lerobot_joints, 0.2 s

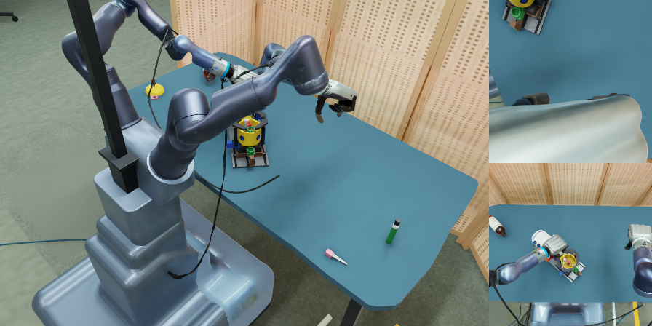R joints 64 -46 42 -113 46 72 -88, 463 -280 286, 6 17 -98, 96 -29 1, 55, tips -13 84 129, -27 129 150, -30 77 98, -43 78 81, -58 81 72. L joints -66 -69 -27 -100 8 22 75, 435 39 176, -15 -21 -97, 77 -63 2, 17, tips -3 93 113, 16 109 145, 17 78 90, 32 83 76, 51 85 69. Camera -399 -758 994, 52 50 -69, 70 -71 1
{"right_j1.pos": 64.2, "right_j2.pos": -45.9, "right_j3.pos": 42.5, "right_j4.pos": -112.9, "right_j5.pos": 45.7, "right_j6.pos": 72.3, "right_j7.pos": -88.3, "right_grip.pos": 57, "right_thumb_x.pos": -12.7, "right_thumb_y.pos": 84.0, "right_thumb_z.pos": 129.2, "right_index_x.pos": -26.6, "right_index_y.pos": 129.1, "right_index_z.pos": 149.7, "right_middle_x.pos": -29.7, "right_middle_y.pos": 76.6, "right_middle_z.pos": 97.7, "right_ring_x.pos": -42.8, "right_ring_y.pos": 78.3, "right_ring_z.pos": 81.2, "right_little_x.pos": -58.4, "right_little_y.pos": 81.0, "right_little_z.pos": 72.2, "left_j1.pos": -65.9, "left_j2.pos": -69.5, "left_j3.pos": -27.4, "left_j4.pos": -100.4, "left_j5.pos": 8.2, "left_j6.pos": 22.4, "left_j7.pos": 74.9, "left_grip.pos": 18, "left_thumb_x.pos": -3.4, "left_thumb_y.pos": 92.8, "left_thumb_z.pos": 113.3, "left_index_x.pos": 15.5, "left_index_y.pos": 108.8, "left_index_z.pos": 145.1, "left_middle_x.pos": 16.8, "left_middle_y.pos": 78.2, "left_middle_z.pos": 90.4, "left_ring_x.pos": 31.8, "left_ring_y.pos": 83.3, "left_ring_z.pos": 75.8, "left_little_x.pos": 50.5, "left_little_y.pos": 85.5, "left_little_z.pos": 68.5}

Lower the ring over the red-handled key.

{"right_j1.pos": 64.2, "right_j2.pos": -45.9, "right_j3.pos": 42.5, "right_j4.pos": -112.9, "right_j5.pos": 45.7, "right_j6.pos": 72.3, "right_j7.pos": -88.3, "right_grip.pos": 62, "right_thumb_x.pos": -12.7, "right_thumb_y.pos": 84.1, "right_thumb_z.pos": 129.1, "right_index_x.pos": -26.7, "right_index_y.pos": 128.6, "right_index_z.pos": 149.7, "right_middle_x.pos": -29.7, "right_middle_y.pos": 76.6, "right_middle_z.pos": 97.7, "right_ring_x.pos": -42.9, "right_ring_y.pos": 78.2, "right_ring_z.pos": 81.4, "right_little_x.pos": -58.4, "right_little_y.pos": 81.0, "right_little_z.pos": 72.1, "left_j1.pos": -64.8, "left_j2.pos": -70.3, "left_j3.pos": -27.8, "left_j4.pos": -99.9, "left_j5.pos": 9.4, "left_j6.pos": 22.0, "left_j7.pos": 75.1, "left_grip.pos": 0, "left_thumb_x.pos": -3.4, "left_thumb_y.pos": 92.7, "left_thumb_z.pos": 113.4, "left_index_x.pos": 15.5, "left_index_y.pos": 108.7, "left_index_z.pos": 145.1, "left_middle_x.pos": 16.8, "left_middle_y.pos": 78.2, "left_middle_z.pos": 90.4, "left_ring_x.pos": 31.8, "left_ring_y.pos": 83.3, "left_ring_z.pos": 75.8, "left_little_x.pos": 50.5, "left_little_y.pos": 85.5, "left_little_z.pos": 68.5}
